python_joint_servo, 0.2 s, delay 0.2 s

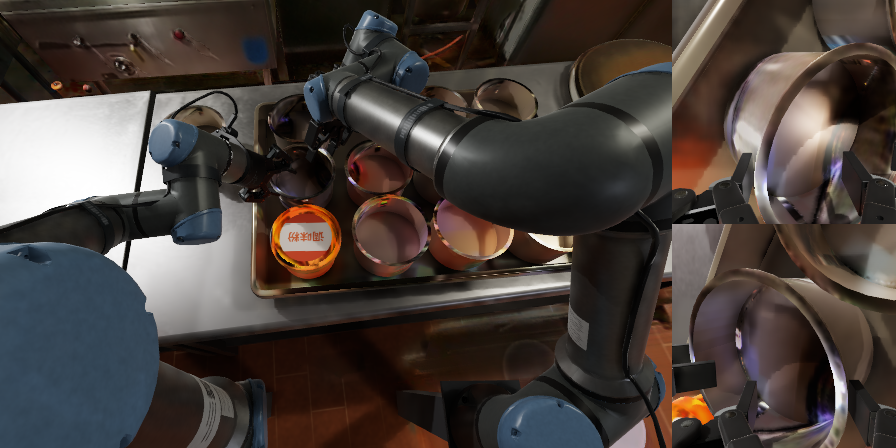R joints -61 -128 -78 -75 124 -15, 582 33 111, -39 41 -82, 53 -63 -57, 63. L joints -82 -98 -131 -24 62 -39, 512 116 107, 32 -44 -84, 58 -61 54, 62. Camera 78 -4 766, 44 0 -90, -1 -100 0
right.servo_j([-1.069, -2.230, -1.358, -1.300, 2.161, -0.270])
right.gripper.move(0.063)
left.servo_j([-1.430, -1.717, -2.286, -0.420, 1.076, -0.686])
left.gripper.move(0.062)

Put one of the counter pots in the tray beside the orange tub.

right.servo_j([-1.070, -2.237, -1.360, -1.294, 2.168, -0.275])
right.gripper.move(0.061)
left.servo_j([-1.427, -1.723, -2.292, -0.404, 1.067, -0.683])
